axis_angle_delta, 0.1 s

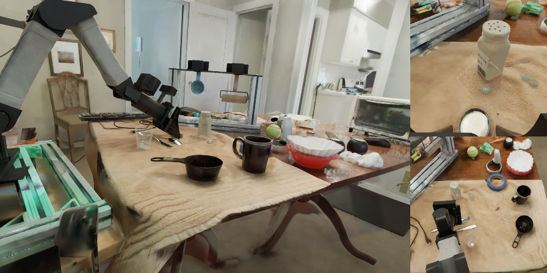R 493 150 14, 86 9 -50, 11 -99 -1, 62. Camera 204 -655 232, 45 86 -25, 89 -45 8

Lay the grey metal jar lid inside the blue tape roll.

position: 0.9 0.3 0.5; rotation: 0.18 -0.59 0.79 0.6; gripper: 6.2
